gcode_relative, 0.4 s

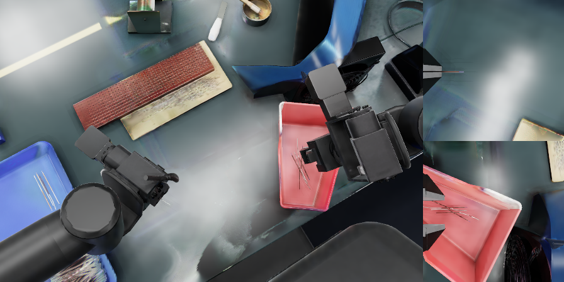R 217 -235 130, 21 -3 -98, -13 -99 0, 29. L 317 75 44, 0 0 -100, 40 -92 0, 1. Camera 161 24 836, 23 -13 -96, -49 -87 0

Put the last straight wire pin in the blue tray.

T1 G91 G1 X0.0 Y0.0 Z0.0 A0.0 B0.0 C0.0 S30.2
T2 G91 G1 X1.8 Y1.9 Z1.3 A0.0 B0.0 C0.0 S0.0
